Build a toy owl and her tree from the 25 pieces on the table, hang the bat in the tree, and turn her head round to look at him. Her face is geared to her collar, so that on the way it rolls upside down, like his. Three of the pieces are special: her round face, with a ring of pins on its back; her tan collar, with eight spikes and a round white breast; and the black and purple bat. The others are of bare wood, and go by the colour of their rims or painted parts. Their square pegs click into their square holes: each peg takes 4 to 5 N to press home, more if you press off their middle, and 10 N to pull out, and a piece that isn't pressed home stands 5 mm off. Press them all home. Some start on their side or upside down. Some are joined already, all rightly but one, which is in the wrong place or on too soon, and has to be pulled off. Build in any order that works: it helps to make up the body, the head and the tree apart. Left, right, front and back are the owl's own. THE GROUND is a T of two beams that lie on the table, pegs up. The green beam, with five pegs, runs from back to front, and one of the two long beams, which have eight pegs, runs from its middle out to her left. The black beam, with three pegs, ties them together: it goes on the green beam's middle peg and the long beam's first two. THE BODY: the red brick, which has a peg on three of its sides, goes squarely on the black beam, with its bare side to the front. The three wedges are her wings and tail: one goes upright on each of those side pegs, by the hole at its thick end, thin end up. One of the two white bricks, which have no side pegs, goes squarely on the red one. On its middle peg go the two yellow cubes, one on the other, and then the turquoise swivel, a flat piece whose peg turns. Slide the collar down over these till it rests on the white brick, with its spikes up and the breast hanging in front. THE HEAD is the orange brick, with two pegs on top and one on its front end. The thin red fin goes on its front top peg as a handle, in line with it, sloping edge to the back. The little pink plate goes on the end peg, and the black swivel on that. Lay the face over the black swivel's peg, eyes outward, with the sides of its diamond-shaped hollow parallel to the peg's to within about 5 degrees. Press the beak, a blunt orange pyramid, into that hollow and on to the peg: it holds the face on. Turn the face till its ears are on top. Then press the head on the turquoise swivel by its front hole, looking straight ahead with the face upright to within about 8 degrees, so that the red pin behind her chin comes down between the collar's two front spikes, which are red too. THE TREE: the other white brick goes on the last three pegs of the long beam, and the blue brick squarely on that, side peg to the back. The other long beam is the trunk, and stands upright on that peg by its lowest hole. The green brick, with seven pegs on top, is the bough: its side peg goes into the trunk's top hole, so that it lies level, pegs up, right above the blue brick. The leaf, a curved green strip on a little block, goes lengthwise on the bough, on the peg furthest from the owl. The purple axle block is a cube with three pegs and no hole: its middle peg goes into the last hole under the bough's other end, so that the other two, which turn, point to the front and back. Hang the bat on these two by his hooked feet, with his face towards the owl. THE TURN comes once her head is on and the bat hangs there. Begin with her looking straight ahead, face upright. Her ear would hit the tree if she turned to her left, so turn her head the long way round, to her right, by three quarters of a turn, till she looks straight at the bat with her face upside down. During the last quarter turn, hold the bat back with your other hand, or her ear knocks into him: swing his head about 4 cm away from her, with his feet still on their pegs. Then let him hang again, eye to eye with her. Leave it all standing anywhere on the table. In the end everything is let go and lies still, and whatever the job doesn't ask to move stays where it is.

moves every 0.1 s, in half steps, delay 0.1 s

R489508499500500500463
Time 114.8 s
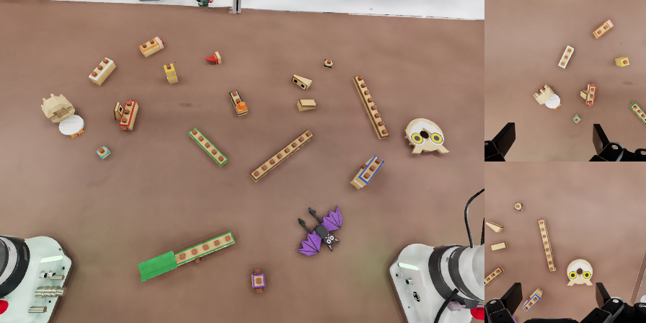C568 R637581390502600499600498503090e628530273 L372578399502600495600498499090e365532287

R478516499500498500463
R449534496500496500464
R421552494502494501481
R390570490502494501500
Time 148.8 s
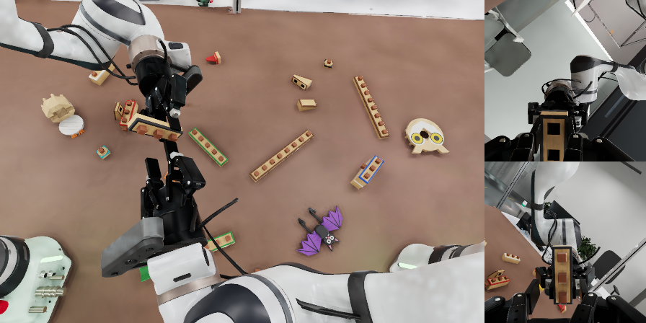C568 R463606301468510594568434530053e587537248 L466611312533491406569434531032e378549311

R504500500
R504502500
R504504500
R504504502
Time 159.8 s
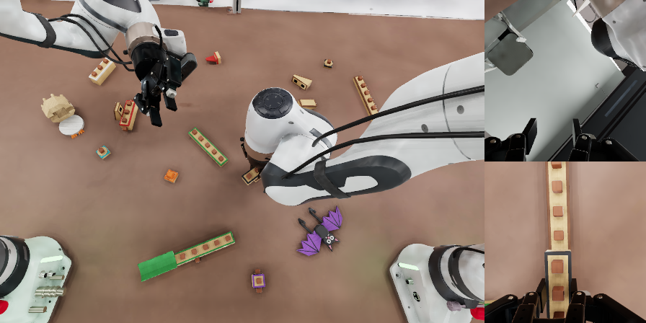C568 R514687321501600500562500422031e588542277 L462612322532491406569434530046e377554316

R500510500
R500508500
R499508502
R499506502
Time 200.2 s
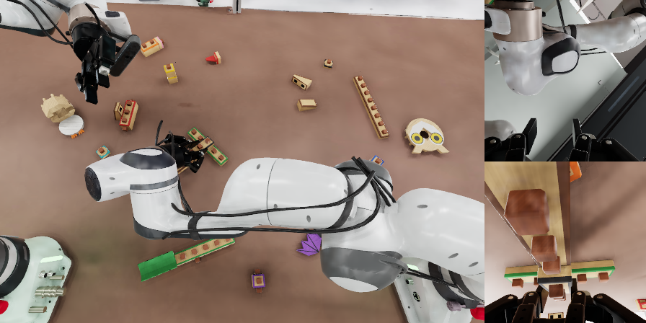C568 R470688341549567555429494571031e549612272 L427612335532491406569434530046e365555318

R503518488
R503518488
R503518488
R503518488
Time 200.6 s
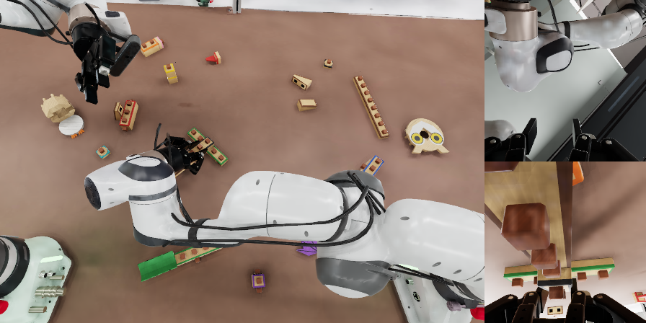C568 R470688341550564558429492570031e548618269 L427612335532491406569434530046e365555318

R503518488
R503518488
R503518488
R497498488501502494490
R496478485507496494490
R496478485507496494490
R497480483505496494490
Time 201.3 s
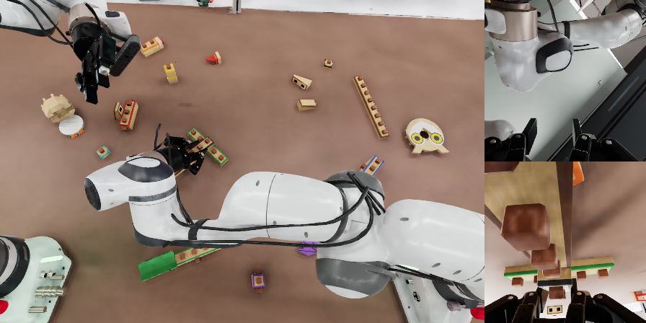C568 R470687340550564559429492570031e548619269 L427612335532491406569434530046e365555318

R498482486
R500482487
R501484489
R501484489
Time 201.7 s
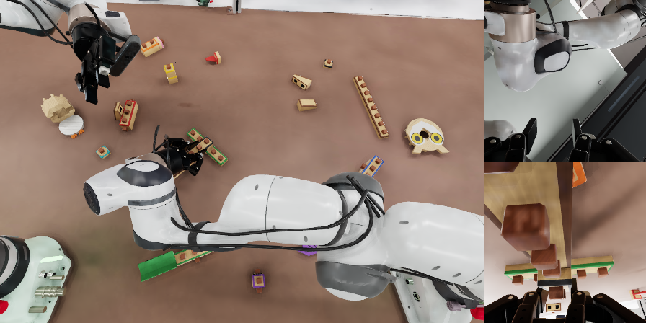C568 R470687340550562560428492569031e548619268 L427612335532491406569434530046e365555318

R500484491
R498486495
R497488501
R499490506
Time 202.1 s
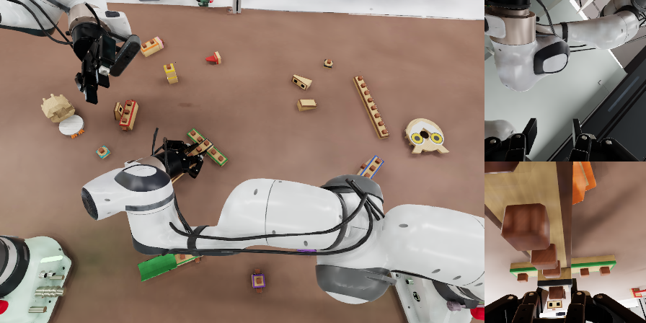C568 R470686338551561560427493568031e548619267 L427612335532491406569434530046e365555318

R501494507
R501498507
R500502504
hold
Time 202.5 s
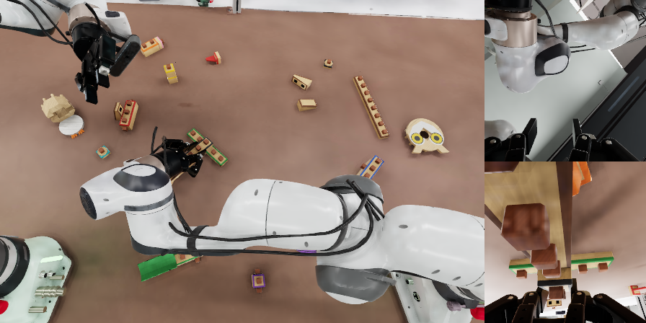C568 R470685338551561561427493568031e548619267 L427612335532491406569434530046e365555318

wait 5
R498496499
R499492497
R504480497
R507470494e496392509
R517456492
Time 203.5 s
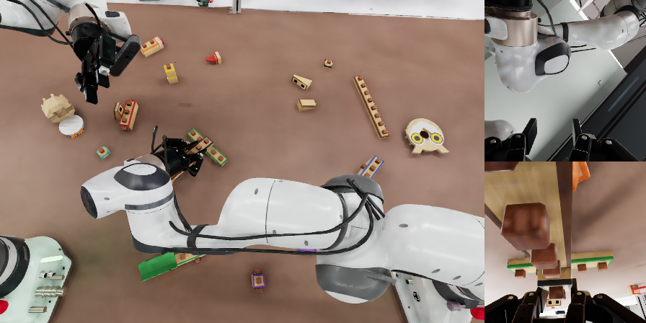C568 R470684339551561561427493568031e548617268 L427612335532491406569434530046e365555318

R528444487
R557446492500506500490
R582454495500508500490
R621472506501512498490
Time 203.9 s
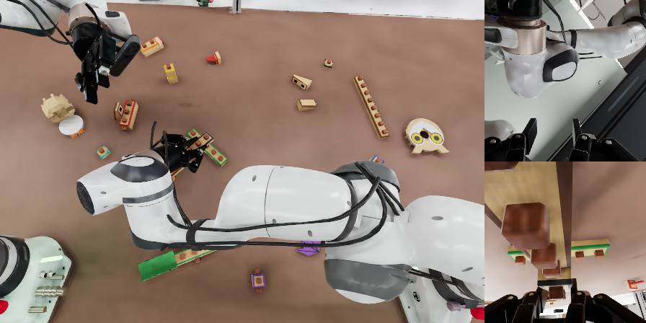C568 R471679340551561561427493568031e548603270 L427612335532491406569434530046e365555318

R652484514501512498490
R676494521501514498490
R691498522501514498490
R699496519504514497490
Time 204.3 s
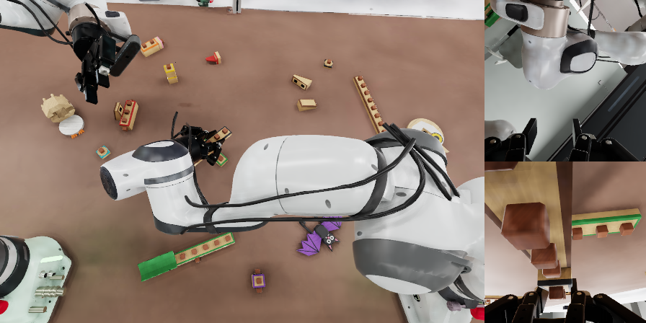C568 R487678345555561558431494572031e553584274 L427612335532491406569434530046e365555318

R700496517504514497490
R698496516503512499490
R695494517504512500490
R695494519504512500490
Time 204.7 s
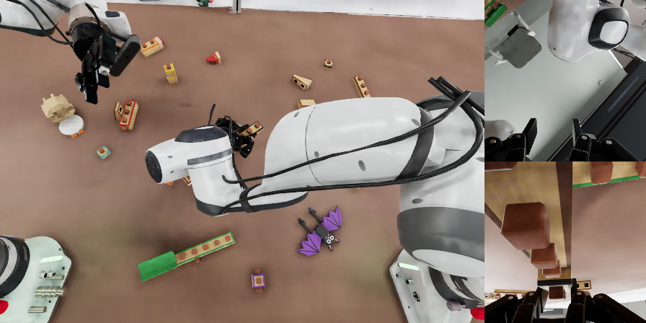C568 R512679351560559554435496576031e562569279 L427612335532491406569434530046e365555318

R693494518504514500490
R675504514504512500490
R655514509504512502490
R618528498505508503490
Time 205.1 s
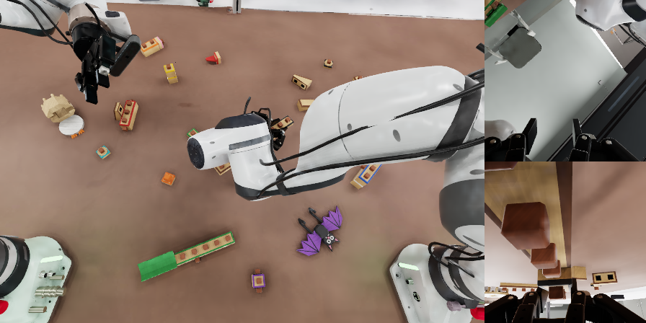C568 R535681357565557551440498580031e569560282 L427612335532491406569434530046e365555318

R588540491505506504490
R556544484505504504490
R537544482505504504490
R525536485505504504490
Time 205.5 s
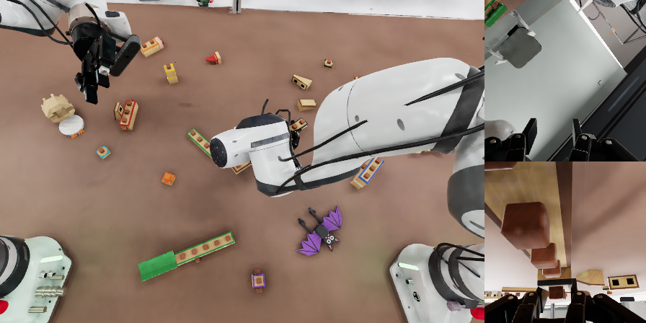C568 R546687358566557550441497581031e571559283 L427612335532491406569434530046e365555318

R520530490505504503490
R519520491505504503490
R517512492505504503490
R517512492505504504490
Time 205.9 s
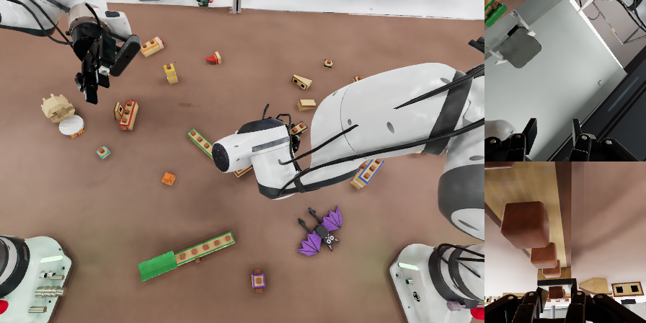C568 R547690358566557550441497581031e570560284 L427612335532491406569434530046e365555318

R517512492503504504490
R517512492503504504490
R517512492503504504490
R517512492503504504490
R517512492
R516510494
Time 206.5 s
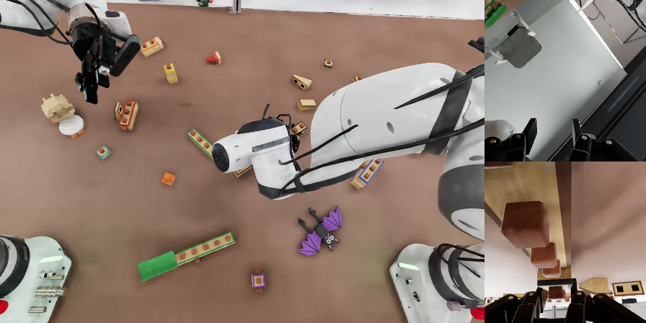C568 R547690358566557550442496581031e570560284 L427612335532491406569434530046e365555318

R516510494
R516510494
R515504492
R515498487503502499490
R515492487
R514488484
R514488484501502498515
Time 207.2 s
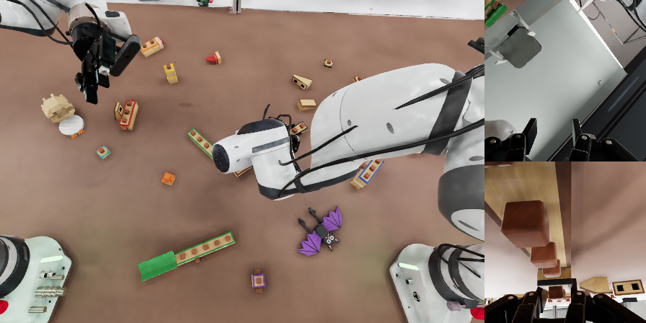C568 R547690358565556550442495581031e570560284 L427612335532491406569434530046e365555318

R514488484501502498515
R514488484501502498515
R514488484501502498509
R510486487
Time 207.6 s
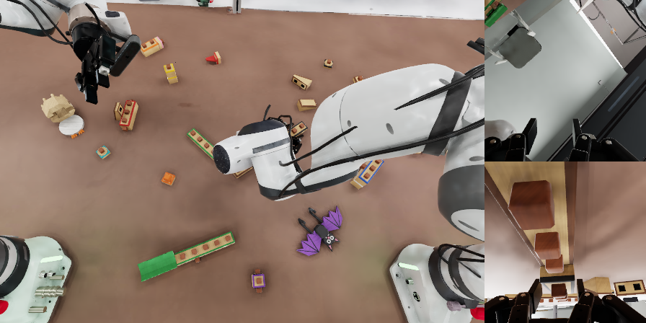C568 R547691357566556550442495581046e570560284 L427612335532491406569434530046e365555318

R507484490
R504484491
R503482493
R505484494
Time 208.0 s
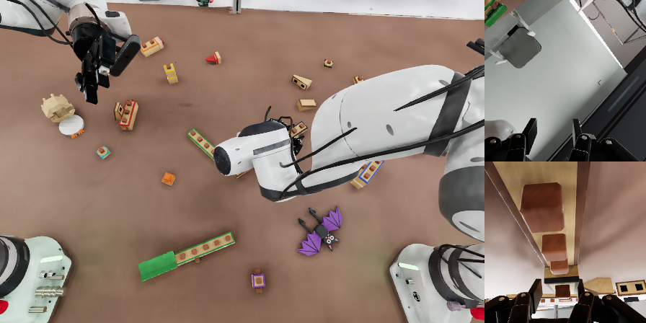C568 R548690356566556550442495581046e570560284 L427612335532491406569434530046e365555318

R506488496
R506494496
R501496494
R493496492
